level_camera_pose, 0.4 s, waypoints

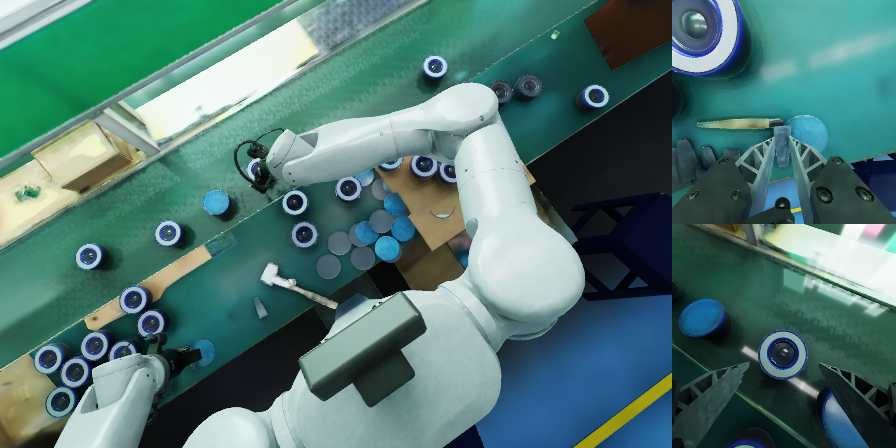R -195 841 291, -44 86 23, 46 0 89, 82. L -381 883 -192, 0 100 -1, 95 0 30, 16. Camera 908, -1 99 17, 100 1 0
R451710323456586523546500589082 L405721202500600499595500530016

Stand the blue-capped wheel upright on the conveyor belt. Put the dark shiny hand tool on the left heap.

R451710323456587523546500589083 L405718202500600499595500530005
